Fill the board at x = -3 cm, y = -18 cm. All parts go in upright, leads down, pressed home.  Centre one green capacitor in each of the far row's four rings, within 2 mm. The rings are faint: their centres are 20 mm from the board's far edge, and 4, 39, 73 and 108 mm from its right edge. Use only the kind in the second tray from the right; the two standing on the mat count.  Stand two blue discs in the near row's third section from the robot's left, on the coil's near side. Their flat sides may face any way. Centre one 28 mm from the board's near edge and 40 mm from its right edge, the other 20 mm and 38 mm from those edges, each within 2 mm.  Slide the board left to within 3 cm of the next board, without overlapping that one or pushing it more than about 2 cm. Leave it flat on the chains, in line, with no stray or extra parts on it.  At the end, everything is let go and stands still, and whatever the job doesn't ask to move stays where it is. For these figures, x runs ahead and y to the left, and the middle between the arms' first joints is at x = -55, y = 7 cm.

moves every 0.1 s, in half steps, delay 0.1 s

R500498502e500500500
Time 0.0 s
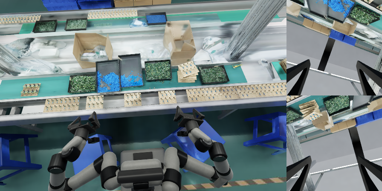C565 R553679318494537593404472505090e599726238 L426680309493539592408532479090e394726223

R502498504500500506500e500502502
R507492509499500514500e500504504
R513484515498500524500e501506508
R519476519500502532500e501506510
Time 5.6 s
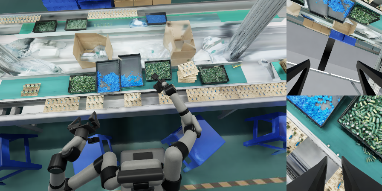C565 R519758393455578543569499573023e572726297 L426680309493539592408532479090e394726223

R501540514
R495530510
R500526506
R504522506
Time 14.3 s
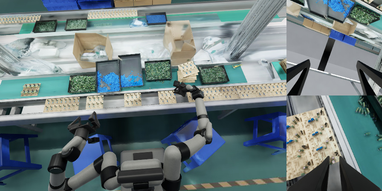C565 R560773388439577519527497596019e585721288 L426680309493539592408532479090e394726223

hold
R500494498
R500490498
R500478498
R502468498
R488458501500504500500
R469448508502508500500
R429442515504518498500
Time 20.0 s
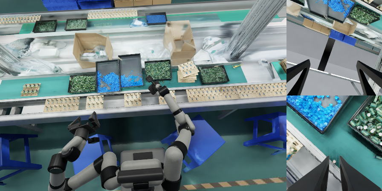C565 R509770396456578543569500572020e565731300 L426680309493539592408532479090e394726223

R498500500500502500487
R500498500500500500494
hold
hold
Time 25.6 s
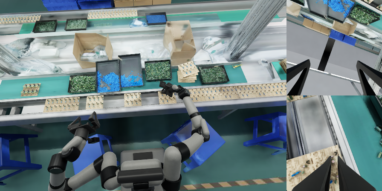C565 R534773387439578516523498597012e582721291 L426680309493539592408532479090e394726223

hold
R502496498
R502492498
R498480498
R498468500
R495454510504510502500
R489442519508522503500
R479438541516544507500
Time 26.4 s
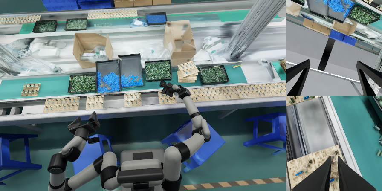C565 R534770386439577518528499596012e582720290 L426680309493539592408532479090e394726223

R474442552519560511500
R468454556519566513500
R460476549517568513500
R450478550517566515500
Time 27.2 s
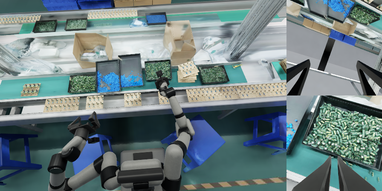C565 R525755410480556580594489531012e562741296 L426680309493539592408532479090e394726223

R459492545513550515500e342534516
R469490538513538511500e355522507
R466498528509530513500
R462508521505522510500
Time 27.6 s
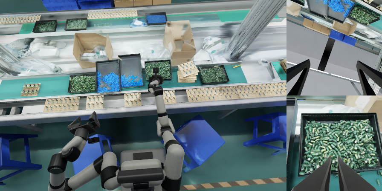C565 R520754418505548588600495497012e534748299 L426680309493539592408532479090e394726223

R480508523506520506500
R485510517504512504500
R487516511502506502500e460488499
R497508510e468492498
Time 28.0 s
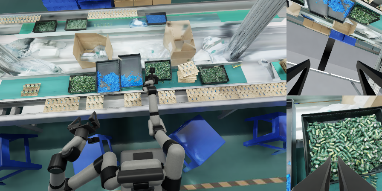C565 R517758422515546588599497485012e521745299 L426680309493539592408532479090e394726223

R491508507
R490502503
R500496502
R502492502
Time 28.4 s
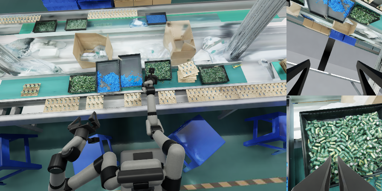C565 R515760423514546588599498485012e518745299 L426680309493539592408532479090e394726223

R502492502
R502492502
R502492502
R500492502
R500492502
R500496500
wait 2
R504500502
R508504505
R512508505
R506514502e480498497
R504516502e474498494
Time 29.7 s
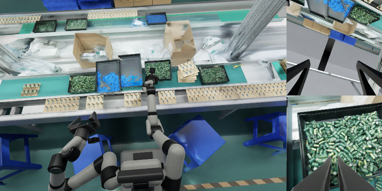C565 R517760424514545588599498485012e517744299 L426680309493539592408532479090e394726223

R494518500
R490518497
R496520498
R496520496
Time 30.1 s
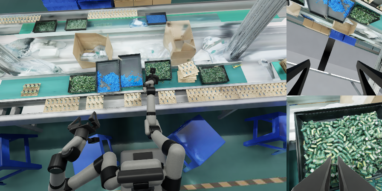C565 R517762424514545588599499485012e515744299 L426680309493539592408532479090e394726223

R498520496e486504493
R498518494e484504493
R496512496
R498512496
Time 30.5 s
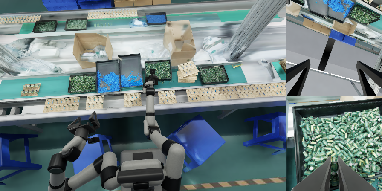C565 R517764424514545588599498485012e513744298 L426680309493539592408532479090e394726223

R500510498
R500510498
R502508498
R502506498
R502506498
R502506498
R500500500
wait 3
R500498500500500500494
R500498500500500500494
hold
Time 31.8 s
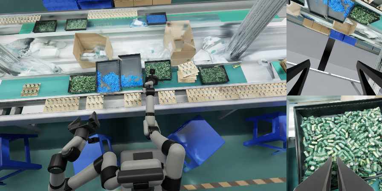C565 R517764424514545588599499485007e513744298 L426680309493539592408532479090e394726223

hold
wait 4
R500492500
R500484500
R502470496498496498500
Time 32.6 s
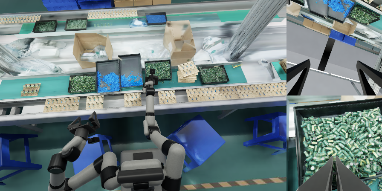C565 R517764424514546588599499485005e513744298 L426680309493539592408532479090e394726223

R505454492496490494500
R514450475487468483500
R529462460476452472500
R556474448469442462500
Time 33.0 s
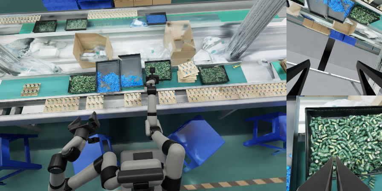C565 R517757418500555583599490507005e525744299 L426680309493539592408532479090e394726223

R562484443463434457500
R567486437459428453500
R573486435460426451500
R577490436460424451500
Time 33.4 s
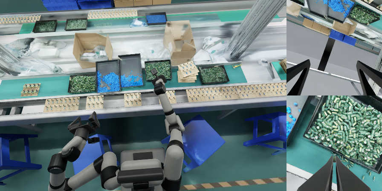C565 R526758404482580557576475559005e556733301 L426680309493539592408532479090e394726223

R577492438459422453500
R572502443459430455500
R562502449463436459500
R545508457468444466500
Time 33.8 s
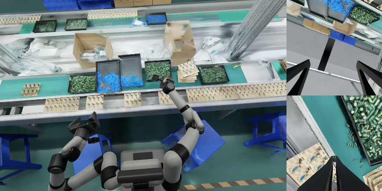C565 R537759393485595526534480592005e572711299 L426680309493539592408532479090e394726223

R535514461472448470500
R530524470476460474500
R528530476480468478500
R515532489489480489500e483482507
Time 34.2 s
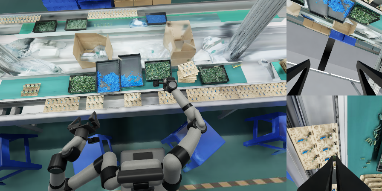C565 R545763386501600503498497600005e572704299 L426680309493539592408532479090e394726223

R498530498494488496500e481484509
R496518506
R493506510
R494504506
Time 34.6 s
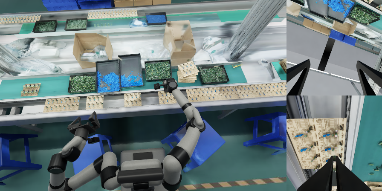C565 R545768385503600500494500600005e570703299 L426680309493539592408532479090e394726223

R498502504
R498502502
hold
hold
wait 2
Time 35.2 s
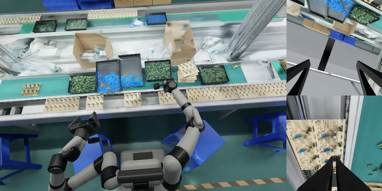C565 R544768386503600500493500600005e570703300 L426680309493539592408532479090e394726223

hold
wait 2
R502508500
R504516500
R504518498
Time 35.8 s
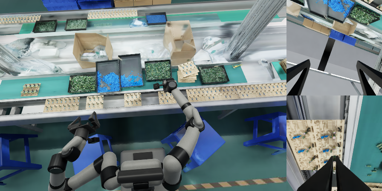C565 R544768386503600501492499600005e569703300 L426680309493539592408532479090e394726223

R500520496
R500518498e492494501
R500518498e492492503
R498518494
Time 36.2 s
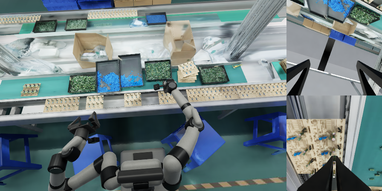C565 R545772386503600501493499600005e569703300 L426680309493539592408532479090e394726223

R496512494
R495514492501500488500
R497512492500500474500
R491510491500500468500
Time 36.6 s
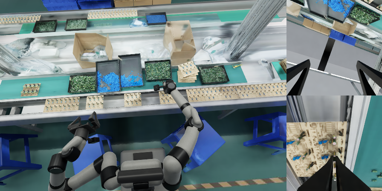C565 R546774386509600503493498600005e568703300 L426680309493539592408532479090e394726223

R485508491498500470500
R491510489497500482500e471488508
R495510490496500494500e486490503
R499508492
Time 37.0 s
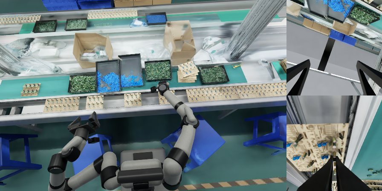C565 R544774386526597504491498600005e562701302 L426680309493539592408532479090e394726223

R501508492
R501508492
R501508492
R500508494
R500508494
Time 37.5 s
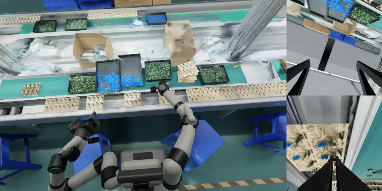C565 R544774386526597504492498600005e562700303 L426680309493539592408532479090e394726223

R500508494498500502511
R500506494498500502511
R500506494498500500508
R499506492
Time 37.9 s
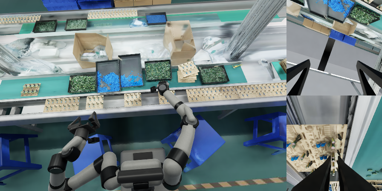C565 R544774387525597505492497600013e562700303 L426680309493539592408532479090e394726223

R501506492
R503506492
R503502492
R503496492
R501484492
R500474496
R495456512505508512500
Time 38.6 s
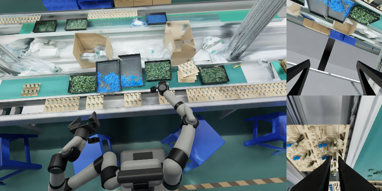C565 R544773385525597503492499600015e562700303 L426680309493539592408532479090e394726223

R490444529512516523500e504472496
R479430567528534550500e512488497
R471426594541548569500
R470434606546558582500
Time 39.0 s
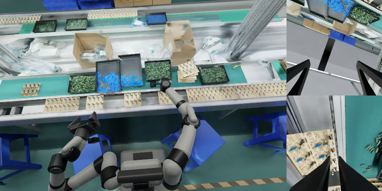C565 R538764392500599511509489599016e563699302 L426680309493539592408532479090e394726223

R475462598542560583500
R465482592538554581500
R463480589536552577500
R456484581533544569500
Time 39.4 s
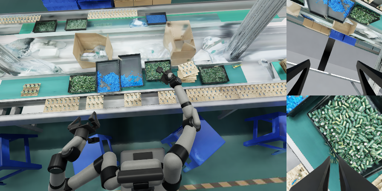C565 R533755415456574552562483576016e565713303 L426680309493539592408532479090e394726223

R452490573530538560500
R461500563524530548500
R472510554521526540500
R483516537512516523500
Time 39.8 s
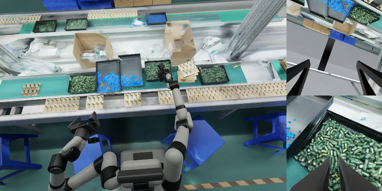C565 R524755426448548571579495561016e559726304 L426680309493539592408532479090e394726223

R490518523505508510500
R499506516504504502500
R505494514506502500500
R505480512506502498500
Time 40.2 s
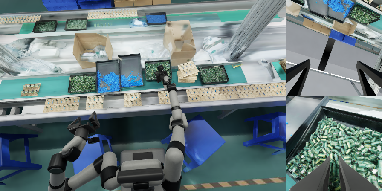C565 R522762429448542574582501557016e553729305 L426680309493539592408532479090e394726223

R507480511
R507478509
R507478509
R509478509
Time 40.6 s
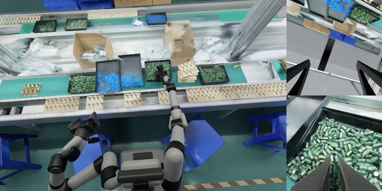C565 R521762429448542574582501557016e552728306 L426680309493539592408532479090e394726223

R509480509
R508482507
R506490504
R504496502
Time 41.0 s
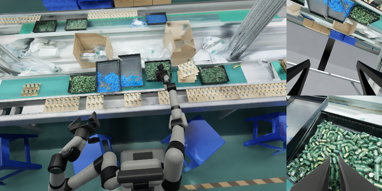C565 R522760430449542575583500556016e552728306 L426680309493539592408532479090e394726223

R504498500
hold
hold
hold
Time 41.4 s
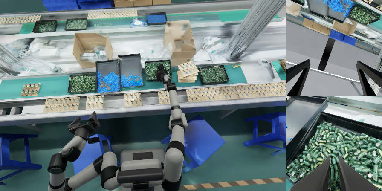C565 R522760430449541576583499556016e552728306 L426680309493539592408532479090e394726223

hold
R498504502
R496508504
R498514504
R496514502
R496514500
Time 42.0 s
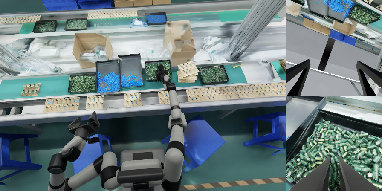C565 R522762431450542576583499555016e551727306 L426680309493539592408532479090e394726223

R498512500
R498512498
R496512496
R496512496
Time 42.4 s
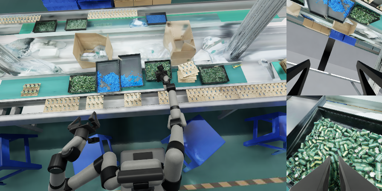C565 R523763431450541576583499555016e550728307 L426680309493539592408532479090e394726223

R498510496
R498508498
R498506498
R500504498
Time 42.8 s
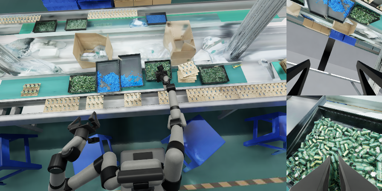C565 R522763431450541576583499555016e550728306 L426680309493539592408532479090e394726223

R498504498
R500506498
R500506498
hold
R500496498
R498488500
R498478500
R502472500
R504482500
R504498500
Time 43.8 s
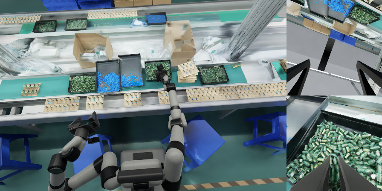C565 R521761431449541576583500556016e551728306 L426680309493539592408532479090e394726223

hold
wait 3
R500504502
R502508502
R502510502
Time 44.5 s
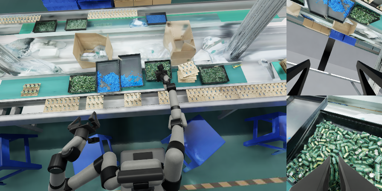C565 R523762431450542576583499556016e551728306 L426680309493539592408532479090e394726223

R496508502
R496506502
R500504502
R500500500
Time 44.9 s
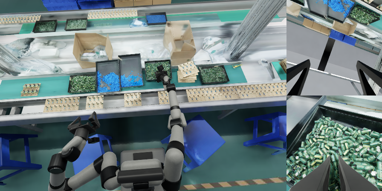C565 R522764431450541576583499556016e551728306 L426680309493539592408532479090e394726223

hold
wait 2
R500498502500500500491
R500498502500500500491
hold
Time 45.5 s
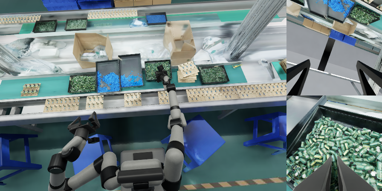C565 R523764431450541576583499556006e550728306 L426680309493539592408532479090e394726223

hold
hold
hold
hold
hold
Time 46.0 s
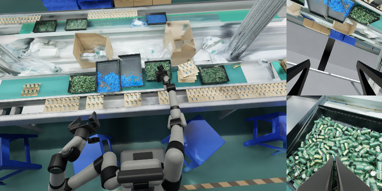C565 R523764431450541576583499556006e551728306 L426680309493539592408532479090e394726223

R500492500
R500484500
R503466490498496494500
R503446482497494486500
R518452449483480457500
R528468422469468431500
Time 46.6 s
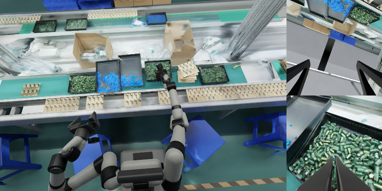C565 R521758426450553569578493562006e556722305 L426680309493539592408532479090e394726223

R535472404464460417500
R540470401464460413500
R530484398462458413500
R528492398460456413500
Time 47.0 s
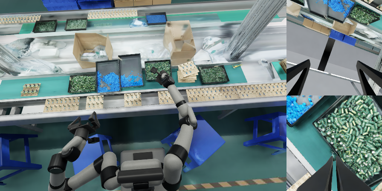C565 R526757407473588539550478584006e561706304 L426680309493539592408532479090e394726223

R523496407464460419500
R522502417468464425500
R511510429471468436500
R507516438474470444500
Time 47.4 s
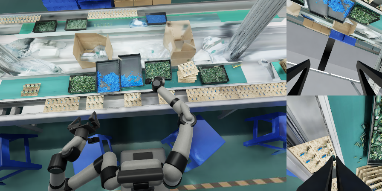C565 R531758388519597512513485598006e555691303 L426680309493539592408532479090e394726223

R505522454479476454500
R503530462483480463500
R501532482490488479500
R500530496495494492500e472502504
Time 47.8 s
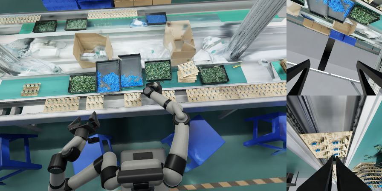C565 R532763379546589504495498600006e548689304 L426680309493539592408532479090e394726223

R504524504e476500502
R500520502
R494508504
R496506500
